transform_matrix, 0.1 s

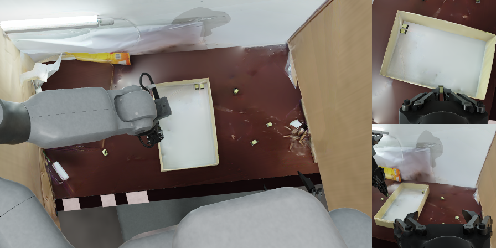R 125 -219 222, 85 13 -51, 14 -99 -2, 89. L 328 41 89, -2 -16 -99, -99 -11 4, 9. Camera 123 16 1340, 16 -4 -99, -23 -97 0
right matrix: 0.504 0.135 0.853 0.125 0.049 -0.991 0.128 -0.219 0.862 -0.023 -0.506 0.222; gripper: 0.089
left matrix: 0.118 -0.993 -0.018 0.328 -0.980 -0.113 -0.164 0.041 0.161 0.037 -0.986 0.089; gripper: 0.009

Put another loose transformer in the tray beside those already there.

right matrix: 0.505 0.135 0.852 0.125 0.049 -0.991 0.128 -0.219 0.862 -0.023 -0.507 0.222
left matrix: 0.266 -0.964 0.026 0.343 -0.951 -0.267 -0.155 0.026 0.156 0.016 -0.988 0.091; gripper: 0.003
